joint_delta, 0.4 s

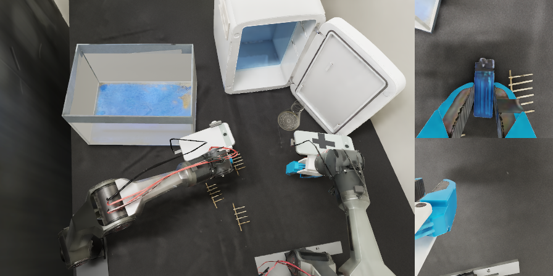R joints -18 74 -56 0 62 142, 265 -305 82, 23 -3 -97, -9 -100 1, 29. L joints 13 121 -98 15 64 51, 303 -63 21, 29 -1 -96, 32 -94 11, 24. Camera 20 -30 968, 36 1 -93, 7 -100 1

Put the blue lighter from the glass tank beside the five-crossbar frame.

R500500500500500500501 L501508501499497501486
